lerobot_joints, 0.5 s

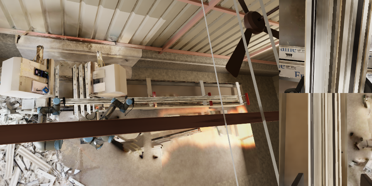R joints -127 -104 -85 -66 91 54, 444 -752 393, 20 -17 -97, -98 0 -20, 87. L joints -92 -86 -118 -58 92 83, 461 111 296, 13 1 -99, -99 -9 -13, 81. Camera -2 -2 2652, 22 -39 -90, -9 -92 38
{"right_j1.pos": -127.0, "right_j2.pos": -104.2, "right_j3.pos": -85.2, "right_j4.pos": -65.6, "right_j5.pos": 90.7, "right_j6.pos": 53.9, "right_grip.pos": 99, "left_j1.pos": -91.7, "left_j2.pos": -85.7, "left_j3.pos": -117.9, "left_j4.pos": -58.0, "left_j5.pos": 92.2, "left_j6.pos": 83.1, "left_grip.pos": 93}

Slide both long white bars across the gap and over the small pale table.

{"right_j1.pos": -127.0, "right_j2.pos": -104.2, "right_j3.pos": -85.2, "right_j4.pos": -65.6, "right_j5.pos": 90.7, "right_j6.pos": 53.9, "right_grip.pos": 100, "left_j1.pos": -91.6, "left_j2.pos": -85.6, "left_j3.pos": -118.0, "left_j4.pos": -57.9, "left_j5.pos": 92.2, "left_j6.pos": 83.2, "left_grip.pos": 100}
